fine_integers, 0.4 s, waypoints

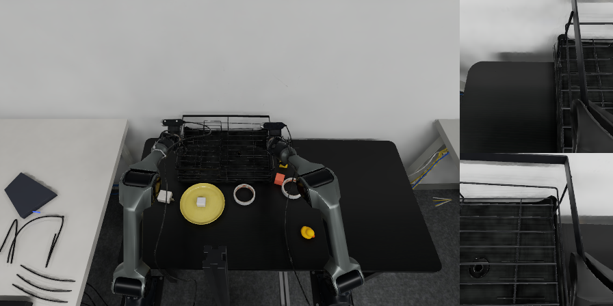R 576 -164 116, 67 -4 -74, -3 -100 3, 2. L 587 232 118, 61 -2 -79, -3 -100 0, 2. Camera -149 21 1090, 57 0 -82, -2 -100 -1
57581,-16377,11560,28963,-254,11234,209,58729,23187,11794,29643,-470,10115,205

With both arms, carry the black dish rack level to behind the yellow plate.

58644,-16383,15269,29072,-422,11233,0,59871,23141,15547,29644,-487,10091,0
